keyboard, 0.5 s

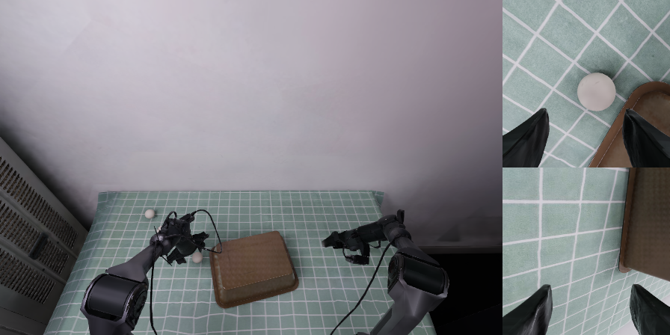R 313 851 416, -62 77 14, -78 -60 -17, 56. L -194 867 384, 3 99 11, 78 -10 62, 56. Camera 950, 2 73 68, 100 -2 0

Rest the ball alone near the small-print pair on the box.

L> r1
